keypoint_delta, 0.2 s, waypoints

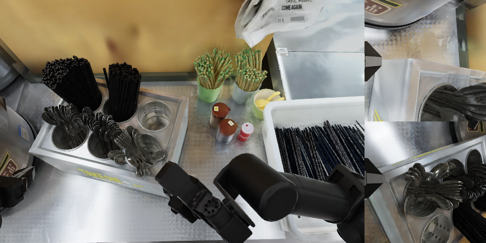R -33 621 119, -53 73 43, 60 -4 80, 0. L -427 678 165, 6 76 65, 99 1 -10, 0. Camera 864, 0 90 43, 100 0 0

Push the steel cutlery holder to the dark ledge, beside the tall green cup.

R454537457507501510511502507 L528507495500495504500496504
